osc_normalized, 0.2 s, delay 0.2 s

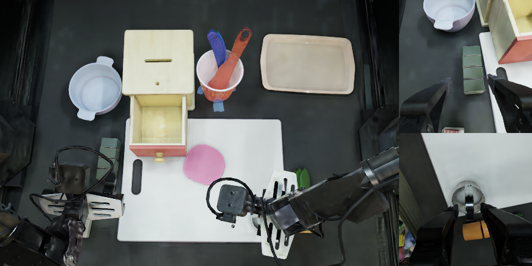R -154 -145 73, 0 11 -99, 98 -19 -2, 29. L -66 205 68, 78 -4 -62, -6 -100 -1, 53. Camera -192 -12 826, 27 1 -96, 1 -100 0

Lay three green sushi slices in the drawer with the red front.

[0.010, 0.002, 0.117, -0.005, -0.002, -0.010, 0.03, 0.000, 0.000, 0.000, 0.000, 0.000, 0.000, -0.77]
